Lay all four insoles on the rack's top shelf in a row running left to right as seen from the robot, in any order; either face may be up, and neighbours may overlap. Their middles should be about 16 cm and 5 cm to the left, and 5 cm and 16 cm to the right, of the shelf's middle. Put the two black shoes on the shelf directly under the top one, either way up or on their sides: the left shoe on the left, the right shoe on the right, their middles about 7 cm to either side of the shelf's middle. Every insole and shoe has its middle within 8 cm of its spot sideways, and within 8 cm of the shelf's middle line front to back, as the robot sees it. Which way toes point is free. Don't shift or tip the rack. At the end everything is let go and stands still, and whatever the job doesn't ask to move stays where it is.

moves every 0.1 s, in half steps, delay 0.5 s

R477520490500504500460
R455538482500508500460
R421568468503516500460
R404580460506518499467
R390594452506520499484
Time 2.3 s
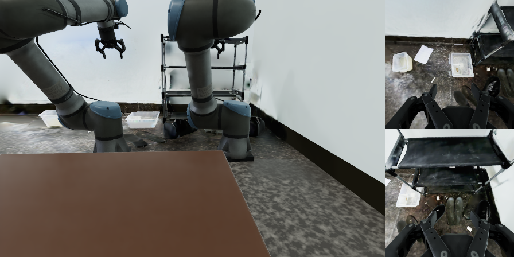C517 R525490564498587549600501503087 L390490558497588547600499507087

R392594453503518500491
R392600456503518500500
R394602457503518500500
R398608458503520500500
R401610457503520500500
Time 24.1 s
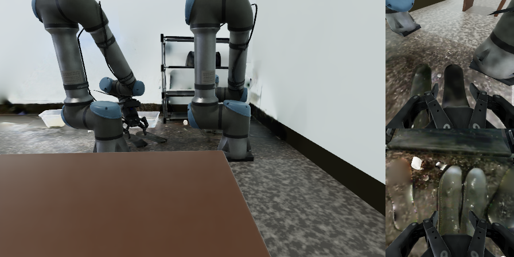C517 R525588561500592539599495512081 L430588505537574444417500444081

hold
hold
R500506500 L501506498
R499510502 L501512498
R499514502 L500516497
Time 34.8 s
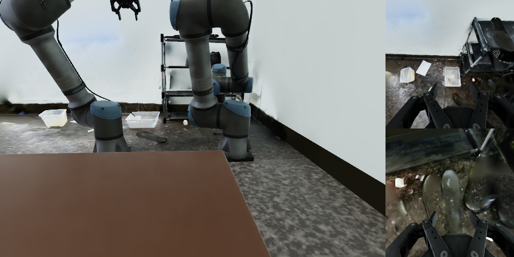C517 R539576557508592538598500479083 L413440567497582557600500506083

R502516504
R502532507
R503550510
R503552510
R501550508500502500500
R501540506
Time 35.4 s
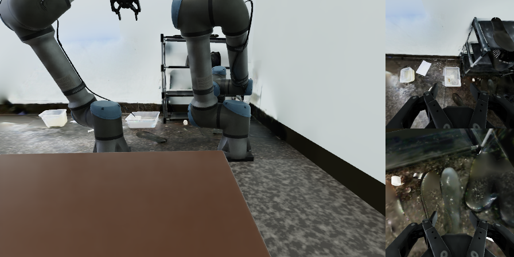C517 R539578557508592538598500479083 L413440567497582557600500506083

R500534503
R499532502
R500528500
R499524502
R500514500
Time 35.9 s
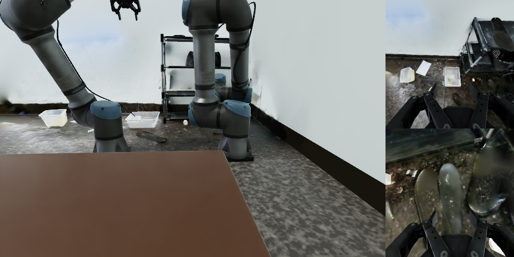C517 R540588559508592538598500478083 L413440567497582557600500506083

R498508499
R500502497500500500461
R498502499500500500461
R500502500500500500461
R500500500500500500478
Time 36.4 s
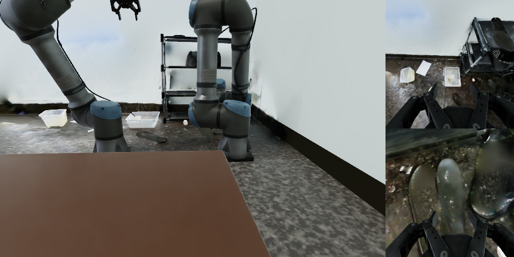C517 R540594560509592538598500478083 L413440567497582557600500506083

R500500500500500500478
R498500499500500500479
R498482499
R500462500
R502422501
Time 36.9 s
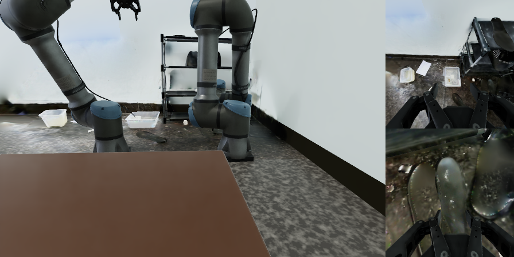C517 R540594560509592538598500478066 L413440567497582557600500506083

R502400501
R502390501
R500402500
R499442502
R499476502
hold
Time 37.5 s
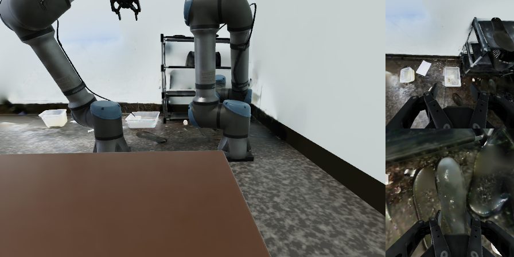C517 R540586559508592538598500478065 L413440567497582557600500506083

hold
hold
R503472490
R508444481
R512398469500498500490
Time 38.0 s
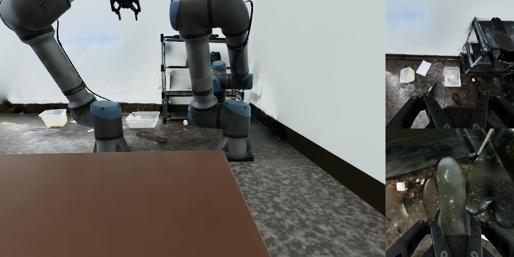C517 R540571560509592538598500478065 L413440567497582557600500506083

R515378461
R515356458500496500490
R517356460
R515354466
R515354468501498498490
R514352476
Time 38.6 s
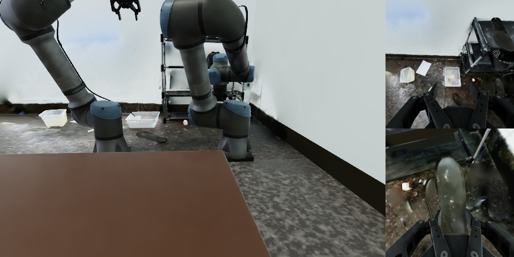C517 R541559555508592538598500479065 L413440567497582557600500506083

R515352478500496500490
R516350487
R516350492502496501490
R515352504
R514352508500496500490
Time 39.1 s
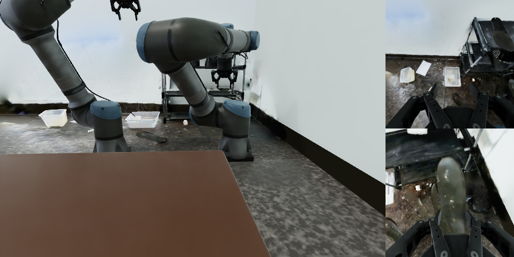C517 R545526547508592538598500481065 L413440567497582557600500506083

R512354520
R513356526500496500490
R514362547
R514366560500496500490
R516382586
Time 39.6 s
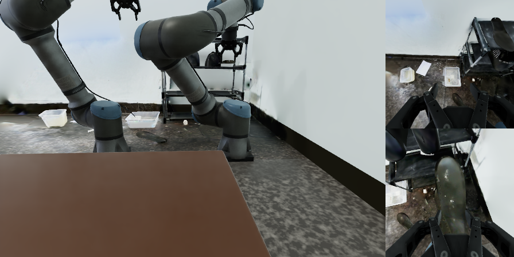C517 R548491545507592539599500483065 L413440567497582557600500506083

R515394601499496502490
R514420624499496502490
R514436631
R514462641500496500490
R514472646
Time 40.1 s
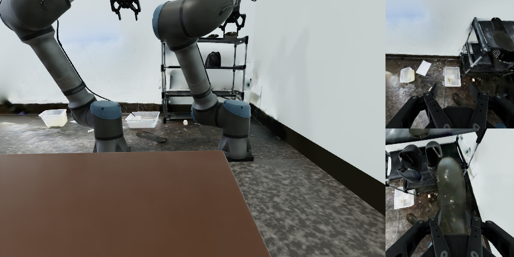C517 R551458555506592539599500486065 L413440567497582557600500506083

R513490651500496500490
R510498651
R510510651500496500490
R510516651
R510520638
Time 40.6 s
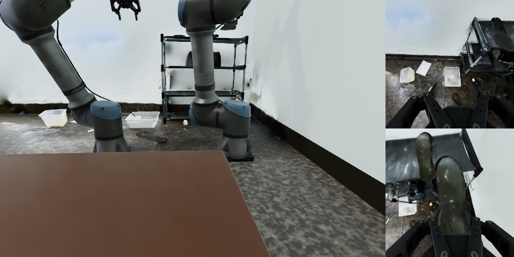C517 R555442584504592539599500489065 L413440567497582557600500506083

R509522627500498500490
R505530588
R502538558
R501540524
R502542514
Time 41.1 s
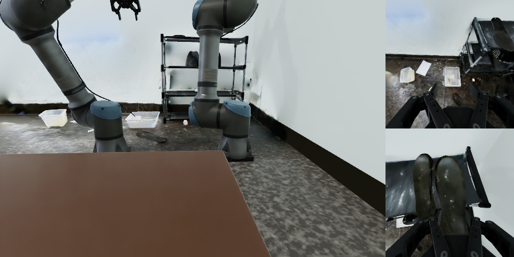C517 R557443618503592539600500491065 L413440567497582557600500506083

R500528503498500499518
R500508500500500500518
R498498499500500500518
R500502500499500502511
hold
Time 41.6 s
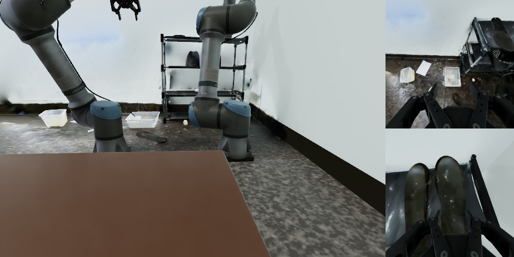C517 R558450634503592539600500492065 L413440567497582557600500506083

hold
hold
hold
R499472489
R495444478
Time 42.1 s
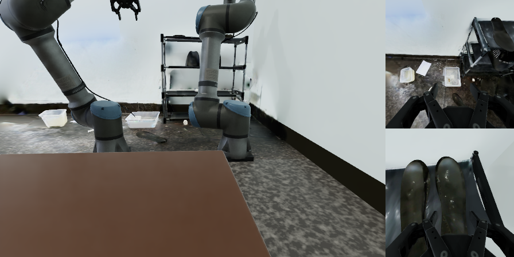C517 R558452634503592539600500492083 L413440567497582557600500506083

R475434445501494498500
R458446418501490498500
R431468387500484500500
R418482374502484501500
R408508368502480501500
R408516371503480500500
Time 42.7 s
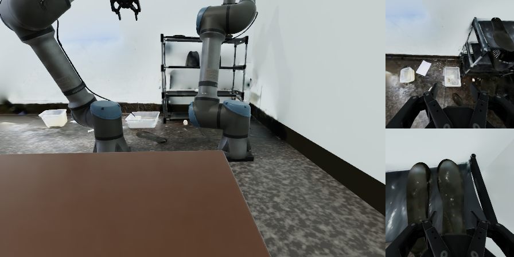C517 R558446632503592539600500492083 L413440567497582557600500506083

R409532377503480500500
R409542380503480500500
R410560388503480500500
R411570394500480500500
R413586403500480500500
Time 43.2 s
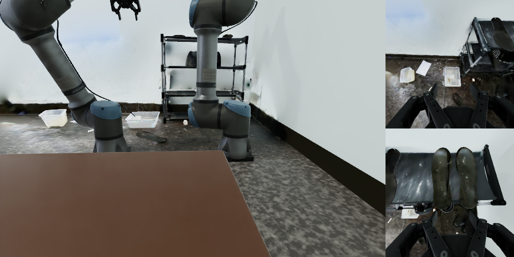C517 R542442606498592539600500504083 L413440567497582557600500506083

R414592409502480501500
R416604419503480500500
R420610424503482500500
R425618433501484498500
R427620437502484501500
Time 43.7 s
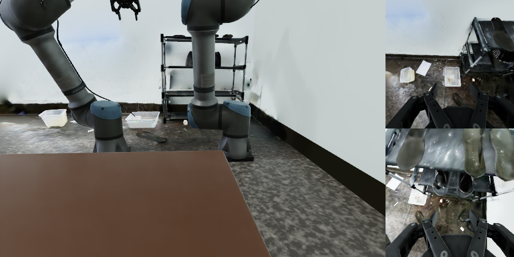C517 R521455580492592539598500520083 L413440567497582557600500506083

R429624441502482501500
R431626443502482501500
R431626443500482500500
R431626443500484500500
R431626443500484500500
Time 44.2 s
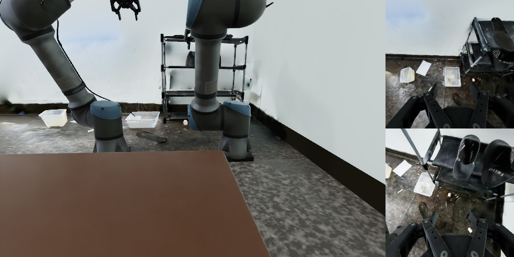C517 R503481562486591539594500534083 L413440567497582557600500506083

R431626443502484501500
R431626443502482501500
R429628444502482501500
R429628444500482500500
R431628443500484500500
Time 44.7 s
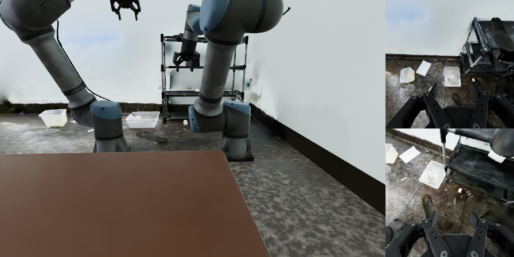C517 R487510549480591537588500547083 L413440567497582557600500506083

R432628444500484500500
R431628443500484500500
R432626444500482500500
R432626444500482500500
R443608452502486501500
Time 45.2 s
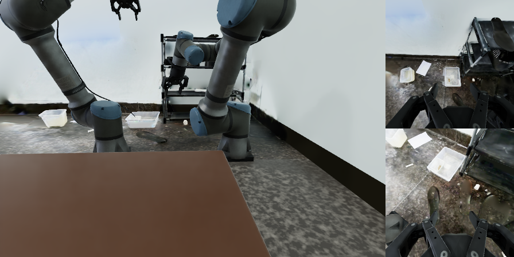C517 R471540536475590535581500559083 L413440567497582557600500506083

R453588460500490500500
R475548477
R489520491
hold
hold
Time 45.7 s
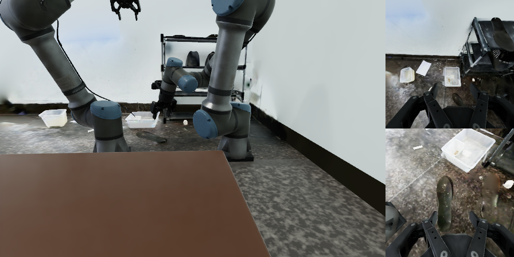C517 R455569524470590531572500569083 L413440567497582557600500506083

hold
R496516502
R492532504
R489550507
R491554505
R492548504500502500500
R493538502
